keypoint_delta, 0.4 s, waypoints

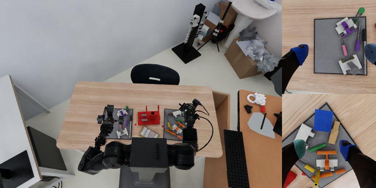R 321 1119 444, 24 94 23, 73 -1 -69, 56. L -212 1052 394, -3 78 62, 100 7 -4, 95. Camera 1246, -2 88 47, 100 2 0

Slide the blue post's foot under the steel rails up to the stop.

R513523524496503496488506477 L500500500500500500500500500
